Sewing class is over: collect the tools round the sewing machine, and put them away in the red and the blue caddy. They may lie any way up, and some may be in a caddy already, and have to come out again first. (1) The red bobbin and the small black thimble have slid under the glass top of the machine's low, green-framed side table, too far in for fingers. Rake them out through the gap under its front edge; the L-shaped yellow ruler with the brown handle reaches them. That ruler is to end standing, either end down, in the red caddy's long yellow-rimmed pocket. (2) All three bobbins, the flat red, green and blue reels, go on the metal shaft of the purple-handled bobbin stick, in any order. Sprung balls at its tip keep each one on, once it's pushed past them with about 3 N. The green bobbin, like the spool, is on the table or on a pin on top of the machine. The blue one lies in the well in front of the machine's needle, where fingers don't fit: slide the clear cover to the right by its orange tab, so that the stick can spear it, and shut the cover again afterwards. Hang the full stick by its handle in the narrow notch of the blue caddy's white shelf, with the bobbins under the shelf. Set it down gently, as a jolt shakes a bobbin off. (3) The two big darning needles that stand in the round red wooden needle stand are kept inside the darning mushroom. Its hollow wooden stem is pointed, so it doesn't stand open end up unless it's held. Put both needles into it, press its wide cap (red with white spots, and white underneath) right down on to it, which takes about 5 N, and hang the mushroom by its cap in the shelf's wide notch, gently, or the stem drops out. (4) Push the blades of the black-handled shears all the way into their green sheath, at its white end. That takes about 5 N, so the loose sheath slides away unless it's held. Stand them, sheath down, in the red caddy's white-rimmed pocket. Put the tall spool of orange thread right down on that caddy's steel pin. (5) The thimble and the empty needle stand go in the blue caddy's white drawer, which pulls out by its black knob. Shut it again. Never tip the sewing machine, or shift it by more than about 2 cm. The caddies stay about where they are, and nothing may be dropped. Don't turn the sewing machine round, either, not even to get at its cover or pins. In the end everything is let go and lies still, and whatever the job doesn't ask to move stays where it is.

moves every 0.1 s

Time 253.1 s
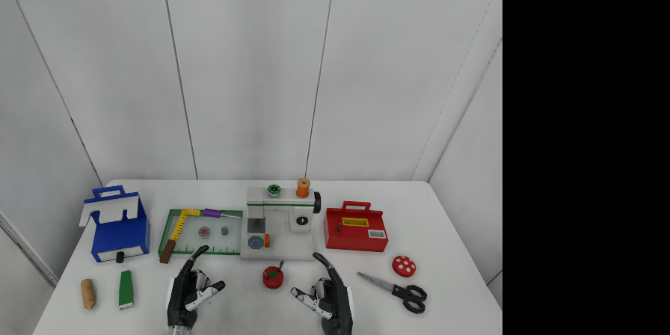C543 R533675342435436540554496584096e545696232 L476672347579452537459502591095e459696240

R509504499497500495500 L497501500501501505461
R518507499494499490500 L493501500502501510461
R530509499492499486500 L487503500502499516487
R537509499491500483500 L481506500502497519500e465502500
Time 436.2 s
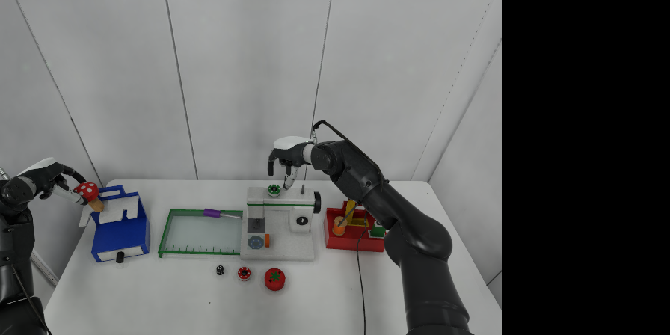C543 R519655402458586473447500585052e572619325 L392648386545587518462501593059e396646301

L501508500
L501506499
L502505499
L502504500
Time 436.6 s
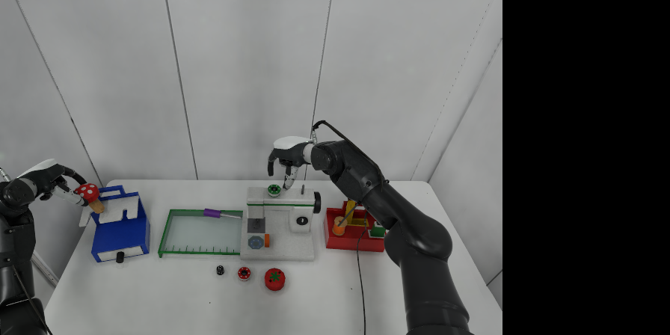C543 R519655402458586473447500585052e572619325 L392649386545587518462501593059e396647301

L502504500
L502504500
L501503500
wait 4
L500503500
L500505500
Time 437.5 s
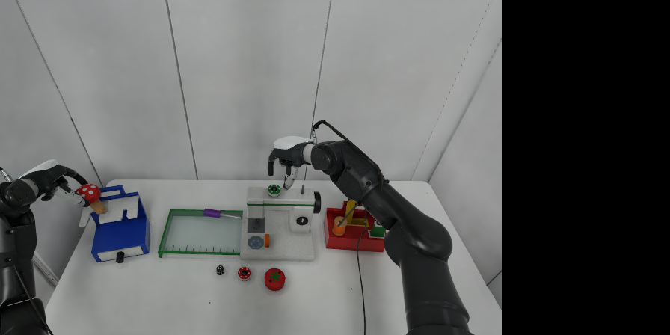C543 R519655402458586473447500585052e572619325 L392650386545587517463501593059e397647301

L503505500
L505506500
L507506500
L508506500
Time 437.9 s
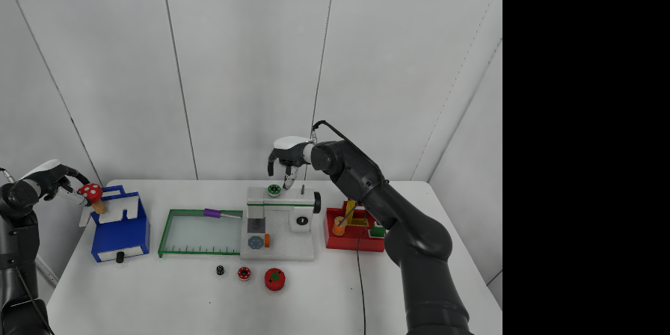C543 R519655402458586473447500585052e572619325 L394650387545587518463500593059e397648301

L508505500498500500490
L508505500
L505506500
L502507500
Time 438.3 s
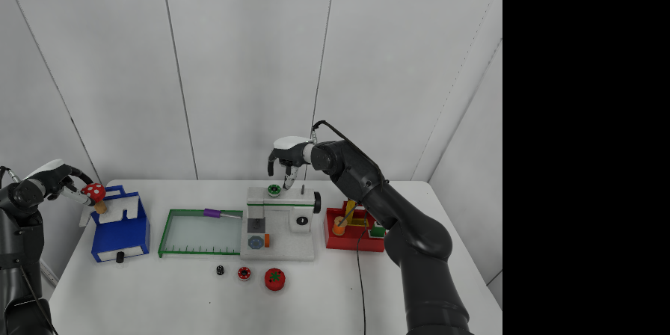C543 R519655402458586473447500585052e572619325 L395650387545587519462500593059e398649302

L501507500
L501507499e505505502
L501506499e505505502
L502506499
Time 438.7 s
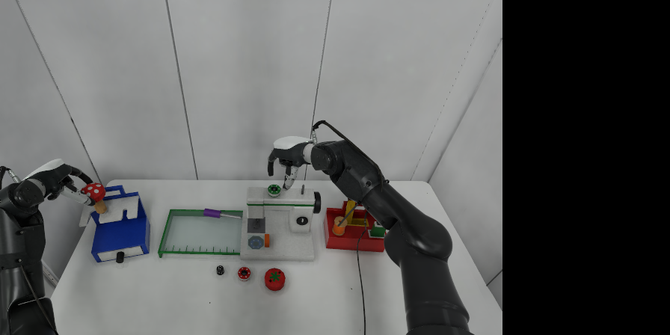C543 R519655402458586473447500585052e572619325 L395650387545587519462499593059e399649303

L502506499
L502506498
L502506498
L501506499
L501505499
L501505499
L501505499
L501505499
L501505499
L501505499
L501505499
L501505499
L501505499
L501505499
L500499498
L500493498
L500489498
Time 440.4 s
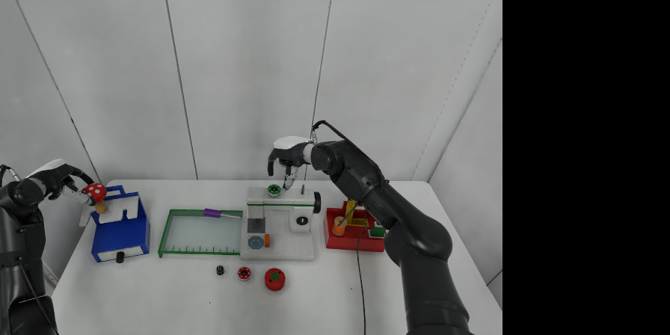C543 R519655402458586473447500585053e572619325 L396650387546587516463502593059e399649303

L498486499
L497487501
L497489502
L497490502
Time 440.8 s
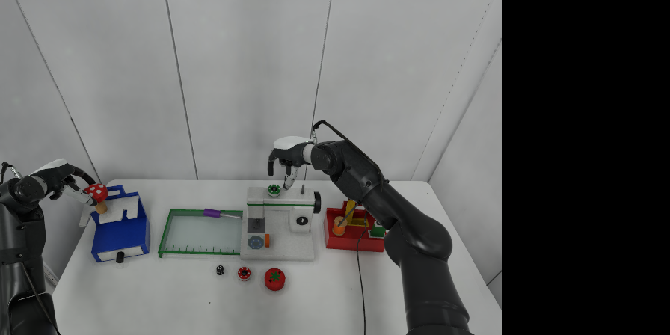C543 R519655402458586473447500585053e572619325 L397650387547587514464504593059e400647304

L497491501
L497491501
L497490502
L497492501
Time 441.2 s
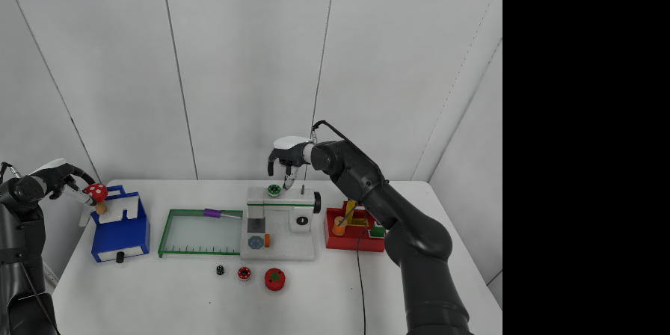C543 R519655402458586473447500585053e572619325 L397649387546587515464504593059e399647304

L498493501
L499496501
L500497501
L500498500
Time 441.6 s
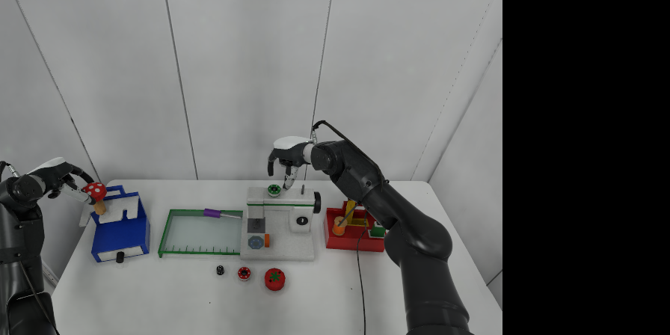C543 R519655402458586473447500585053e572619325 L397648387546587515463503593059e399647304

hold
hold
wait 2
L495499501
L491499501
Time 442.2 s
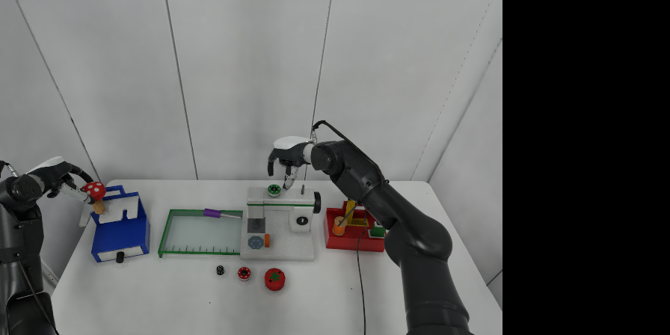C543 R519655402458586473447500585053e572619325 L396648387546588515463503593059e399647304

L488499501501500501490
L492499500
L492500499
L492502499
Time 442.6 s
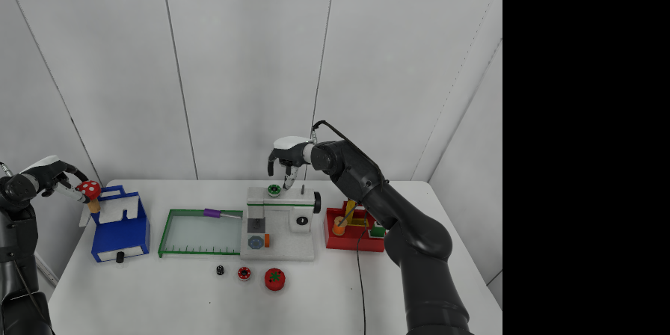C543 R519655402458586473447500585053e572619325 L393647387545588516463501593059e398646303

L491502499
L491501499
L493501499
L496501500
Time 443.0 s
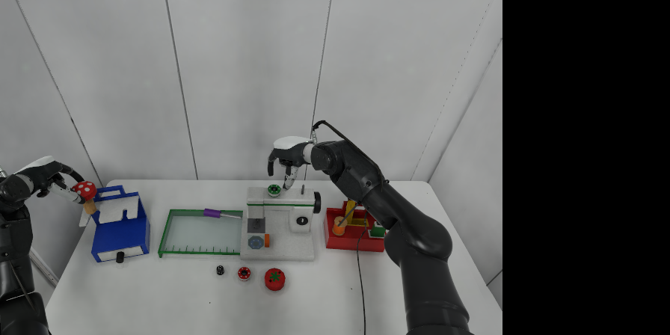C543 R519655402458586473447500585053e572619325 L390648387545588516463501593059e397645303

hold
hold
hold
hold
L500508500501500499490
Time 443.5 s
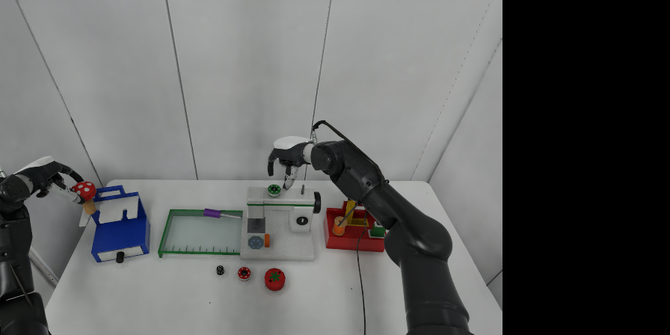C543 R519655402458586473447500585053e572619325 L390648387545588517463501593059e397645303

L501514500
L501520499
L502520499499501499490
L503520499
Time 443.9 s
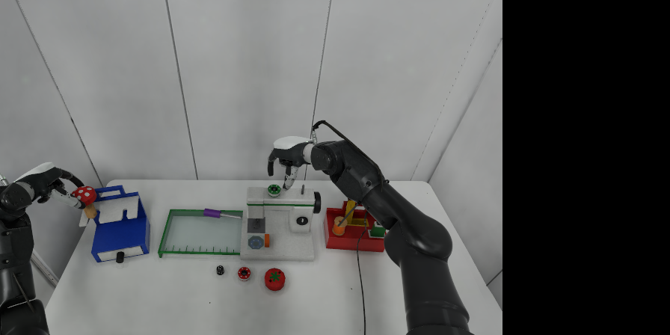C543 R519655402458586473447500585053e572619325 L389653387545587518463500593059e397649301

L502520498
L502521498
L502522498
L502515499
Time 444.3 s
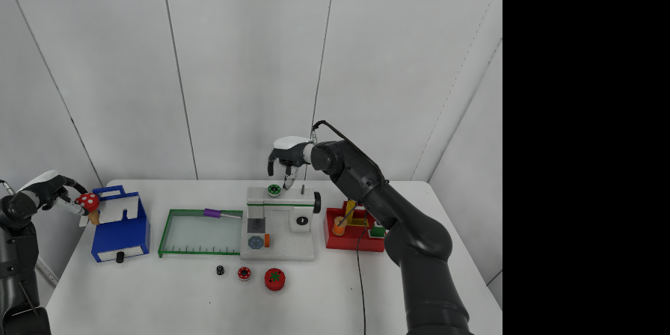C543 R519655402458586473447500585053e572619325 L389659386545587517463501593059e398652299

L502513499
L501512499
L501513499
L501510499
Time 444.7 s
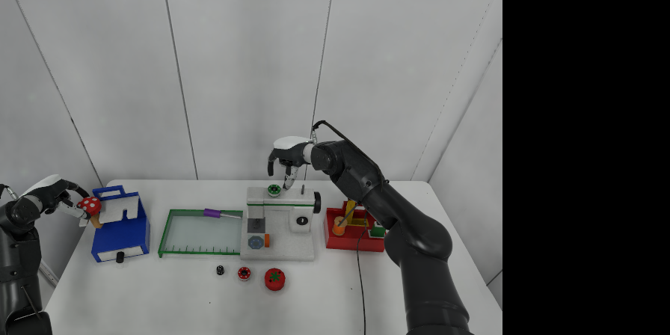C543 R519655402458586473447500585053e572619325 L389662386545587517463501593059e398654298

L502509499
L501509500
L501510500
L501511499
